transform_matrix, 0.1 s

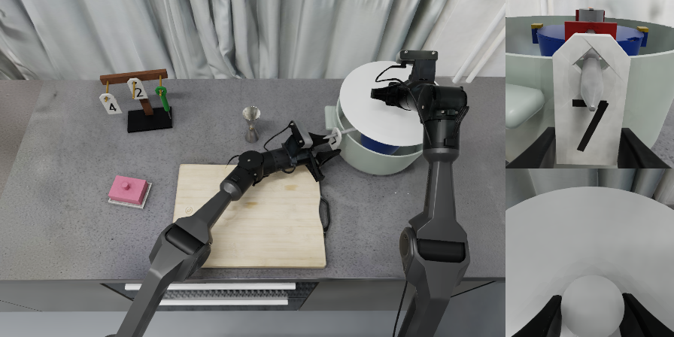R 563 -335 222, 71 -5 -70, -7 -100 0, 37. L 502 -197 89, 34 -94 -10, -94 -34 -1, 36. Camera 3 -2 870, 48 1 -87, 0 -100 -1
right matrix: 0.701 -0.067 0.710 0.563 -0.048 -0.998 -0.047 -0.335 0.711 -0.001 -0.703 0.222; gripper: 0.037
left matrix: 0.025 -0.942 0.335 0.502 -0.094 -0.336 -0.937 -0.197 0.995 -0.008 -0.097 0.089; gripper: 0.036

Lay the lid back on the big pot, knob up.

right matrix: 0.709 -0.070 0.702 0.564 -0.051 -0.998 -0.047 -0.336 0.704 -0.002 -0.711 0.219; gripper: 0.023
left matrix: 0.023 -0.942 0.335 0.502 -0.094 -0.336 -0.937 -0.197 0.995 -0.010 -0.096 0.089; gripper: 0.031
